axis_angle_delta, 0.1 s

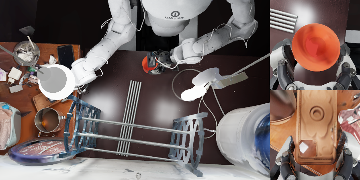R 421 -517 47, 33 -63 -70, -84 -54 9, 87. L 245 -70 25, 9 -70 -71, -99 -13 0, 87. Camera 584 -132 1333, -15 -1 -99, -5 100 0

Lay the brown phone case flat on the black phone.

right position: -1.0 0.2 0.4; rotation: 0.00 0.02 1.00 2.4; gripper: 5.9
left position: 0.0 0.0 0.0; gripper: 10.3
